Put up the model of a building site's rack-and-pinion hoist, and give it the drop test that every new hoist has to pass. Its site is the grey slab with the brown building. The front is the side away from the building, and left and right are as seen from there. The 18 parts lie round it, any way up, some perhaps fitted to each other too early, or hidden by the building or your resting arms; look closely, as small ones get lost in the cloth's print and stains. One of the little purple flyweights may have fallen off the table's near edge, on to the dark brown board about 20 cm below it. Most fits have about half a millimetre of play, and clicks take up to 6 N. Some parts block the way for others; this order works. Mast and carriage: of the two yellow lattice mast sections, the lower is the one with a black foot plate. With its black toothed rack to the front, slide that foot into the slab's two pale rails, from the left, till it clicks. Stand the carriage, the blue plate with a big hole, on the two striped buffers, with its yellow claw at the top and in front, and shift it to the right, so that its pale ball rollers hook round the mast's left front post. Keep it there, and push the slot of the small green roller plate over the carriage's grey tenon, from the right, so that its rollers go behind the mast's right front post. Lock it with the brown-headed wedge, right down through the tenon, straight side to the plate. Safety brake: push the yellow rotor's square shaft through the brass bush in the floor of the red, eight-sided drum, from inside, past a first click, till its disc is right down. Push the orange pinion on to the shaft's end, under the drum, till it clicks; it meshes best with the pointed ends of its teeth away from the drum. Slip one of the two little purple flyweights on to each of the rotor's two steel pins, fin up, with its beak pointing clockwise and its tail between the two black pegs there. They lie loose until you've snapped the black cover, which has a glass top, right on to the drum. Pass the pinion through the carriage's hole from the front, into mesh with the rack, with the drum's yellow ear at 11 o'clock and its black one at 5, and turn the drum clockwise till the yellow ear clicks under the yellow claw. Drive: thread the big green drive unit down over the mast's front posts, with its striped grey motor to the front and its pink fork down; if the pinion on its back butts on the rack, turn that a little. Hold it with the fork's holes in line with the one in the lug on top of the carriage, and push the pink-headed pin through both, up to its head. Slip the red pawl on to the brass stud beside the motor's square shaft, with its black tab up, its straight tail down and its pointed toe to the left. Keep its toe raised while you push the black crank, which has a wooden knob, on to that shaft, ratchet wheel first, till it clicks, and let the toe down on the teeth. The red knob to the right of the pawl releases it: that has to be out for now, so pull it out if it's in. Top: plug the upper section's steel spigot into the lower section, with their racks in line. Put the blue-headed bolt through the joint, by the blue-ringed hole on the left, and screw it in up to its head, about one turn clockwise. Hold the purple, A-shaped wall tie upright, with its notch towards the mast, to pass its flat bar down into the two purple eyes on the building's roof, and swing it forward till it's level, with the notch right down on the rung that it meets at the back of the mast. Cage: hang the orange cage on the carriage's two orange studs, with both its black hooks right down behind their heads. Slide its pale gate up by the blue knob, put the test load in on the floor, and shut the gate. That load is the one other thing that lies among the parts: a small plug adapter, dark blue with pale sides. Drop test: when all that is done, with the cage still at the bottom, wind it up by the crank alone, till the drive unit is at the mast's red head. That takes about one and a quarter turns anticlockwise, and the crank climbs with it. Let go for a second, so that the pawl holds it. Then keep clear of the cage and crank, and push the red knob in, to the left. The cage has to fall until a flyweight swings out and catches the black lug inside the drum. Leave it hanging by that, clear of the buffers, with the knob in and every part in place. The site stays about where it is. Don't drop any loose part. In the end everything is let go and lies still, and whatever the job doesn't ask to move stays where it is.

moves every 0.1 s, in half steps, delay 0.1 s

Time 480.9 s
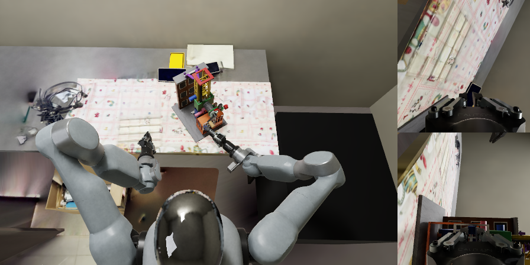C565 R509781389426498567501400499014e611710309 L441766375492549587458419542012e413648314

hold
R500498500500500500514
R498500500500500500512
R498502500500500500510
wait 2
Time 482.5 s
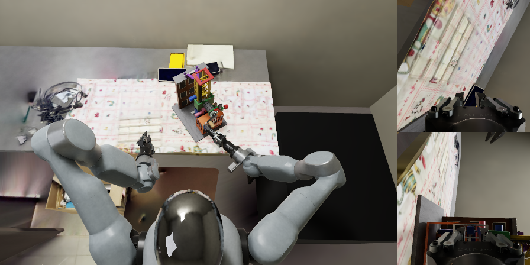C565 R510781388426498567501400498024e612710308 L437768375492553584455423545031e411647312

R532512462502500502500 L429514515489490491509
R533520456504500502500 L427514515489490491500
R535534452504502500500 L429514515487490489500
R524522472 L425514515487488489500
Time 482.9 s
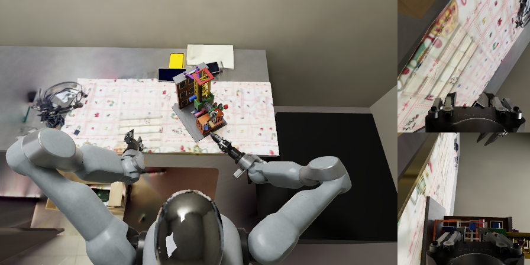C565 R516783380426495567502400496024e615710304 L423772377492562578446431549049e401643302

R509512489 L425514515489488489500
L425516515489490489500e453508459
L425514517487490489500e451512459
L423514517487488491500
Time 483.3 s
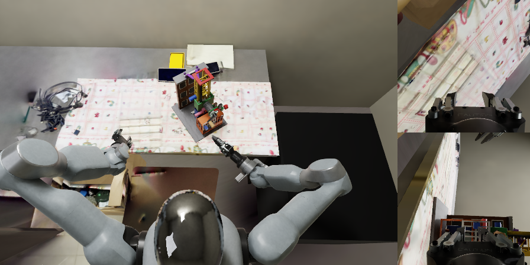C565 R518785378427495568502400495024e616712303 L409776379493570571437442551049e393643294

L425512517489488491500
L425516515487490489500e460522469
L423514517487490489500e454528469
L423512519489488491500
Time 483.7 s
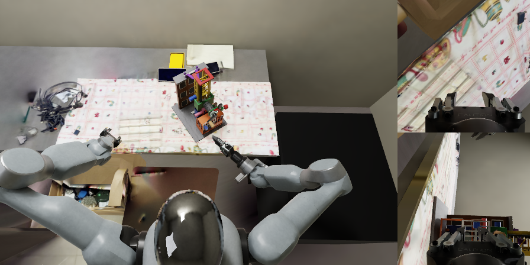C565 R518785378427495568502400495024e616711303 L395781381494578562429453553049e386646288

L425512519489490491500
L423516515487490489500e467532486
L421516513487488491500e463540484
L425514517489488491500
